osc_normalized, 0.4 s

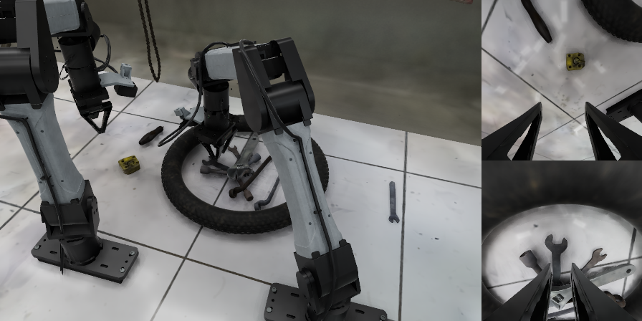R 337 72 38, 3 3 -100, 96 -28 2, 29. L 260 333 136, -1 0 -100, -71 -71 0, 64. Camera -339 -181 641, 72 21 -66, 28 -96 0

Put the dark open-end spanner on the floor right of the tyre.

[0.000, 0.001, -0.048, 0.000, 0.000, 0.000, 0.41, 0.000, 0.000, 0.000, 0.000, 0.000, 0.000, -0.30]
